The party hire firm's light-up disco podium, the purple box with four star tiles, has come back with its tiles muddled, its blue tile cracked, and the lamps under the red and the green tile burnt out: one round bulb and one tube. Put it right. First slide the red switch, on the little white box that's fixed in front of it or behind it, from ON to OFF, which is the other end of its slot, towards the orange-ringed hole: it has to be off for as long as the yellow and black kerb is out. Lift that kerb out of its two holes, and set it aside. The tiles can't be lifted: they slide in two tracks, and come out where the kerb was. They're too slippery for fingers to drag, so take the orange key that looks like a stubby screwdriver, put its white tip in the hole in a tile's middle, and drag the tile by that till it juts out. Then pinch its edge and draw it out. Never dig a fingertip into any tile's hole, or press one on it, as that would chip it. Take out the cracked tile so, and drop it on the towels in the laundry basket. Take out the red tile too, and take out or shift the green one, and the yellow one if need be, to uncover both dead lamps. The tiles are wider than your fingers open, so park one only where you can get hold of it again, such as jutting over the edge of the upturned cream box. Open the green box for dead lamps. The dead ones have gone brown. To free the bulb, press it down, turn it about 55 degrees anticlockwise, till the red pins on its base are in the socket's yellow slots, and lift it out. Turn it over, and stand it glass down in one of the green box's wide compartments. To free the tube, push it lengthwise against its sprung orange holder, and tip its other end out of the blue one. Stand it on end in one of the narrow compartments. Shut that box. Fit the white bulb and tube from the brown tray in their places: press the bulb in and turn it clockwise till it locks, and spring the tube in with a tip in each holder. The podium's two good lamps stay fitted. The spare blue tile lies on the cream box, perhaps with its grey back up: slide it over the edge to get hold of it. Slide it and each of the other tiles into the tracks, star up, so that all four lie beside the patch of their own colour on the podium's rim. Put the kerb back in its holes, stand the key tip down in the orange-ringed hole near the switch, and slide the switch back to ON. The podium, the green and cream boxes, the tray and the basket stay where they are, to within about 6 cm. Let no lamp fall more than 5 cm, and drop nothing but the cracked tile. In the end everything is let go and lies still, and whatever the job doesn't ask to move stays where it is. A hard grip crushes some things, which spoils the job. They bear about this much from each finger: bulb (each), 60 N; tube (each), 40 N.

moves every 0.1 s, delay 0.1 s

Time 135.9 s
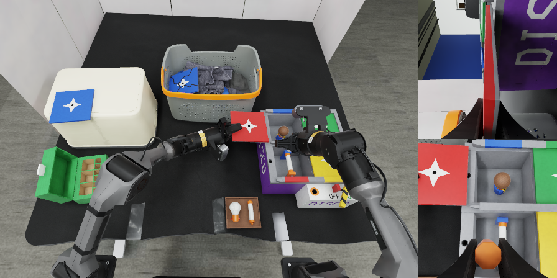C560 R563652341498586551600502502017 L532681369593508535492600500007

R501504500 L493481483
R501502501 L493475468500501499494
L490468451500500499494
L489462440500499497494
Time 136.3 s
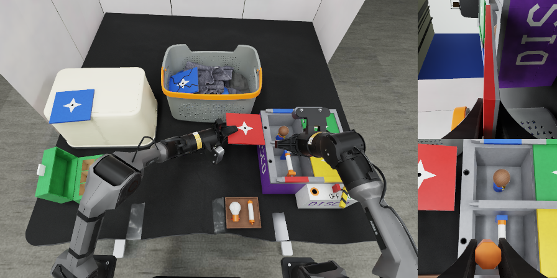C560 R564653340498586550600502501017 L527677363593512535488599497007

L489460433503497496494
L488461432505496495494
L500480449506493496494
L512498467507492497494
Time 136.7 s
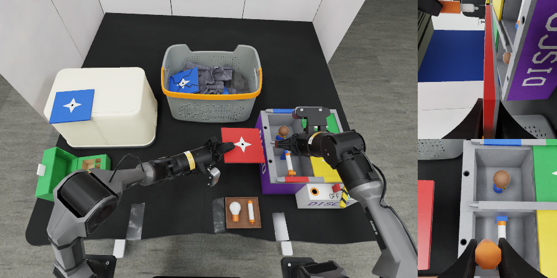C560 R564653341498586551600502501017 L523667341592511538489599496007

L522510487505493499494
L526514498503496499494
L523517503502498499494
L519516505503499497494
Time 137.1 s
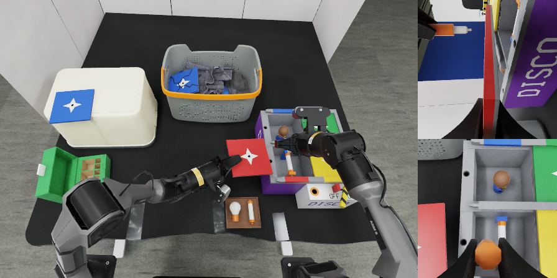C560 R564653341498586551600502501017 L529672334589511544489599498007

L514513504504500497494
L511510503504500496494
L507502503504500496494
L505495502504500496494
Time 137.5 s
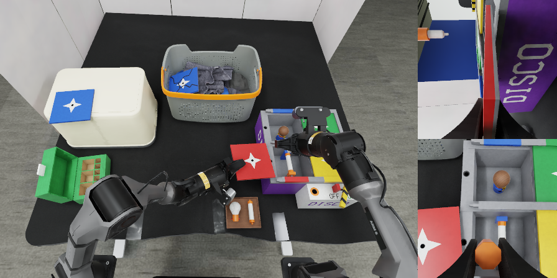C560 R564653341498586551600502501017 L532680334589512545488599497007

L504491502504501497494
L504491502504501497494
L504491502504501497494
L504491502504501497494
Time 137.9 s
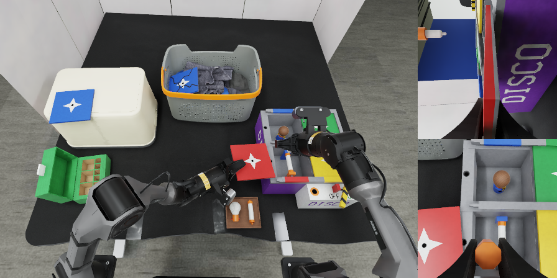C560 R564653341498586551600502501017 L532680334589511545489599498007

L504491502503501497494
L504491501503501498494
L504491501503501498494
L502495499
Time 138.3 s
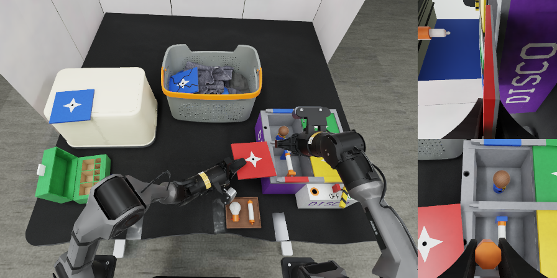C560 R564653341498586551600502501017 L533679335589508545491600500007

L501500498
L500502498
L500502499
L499502499
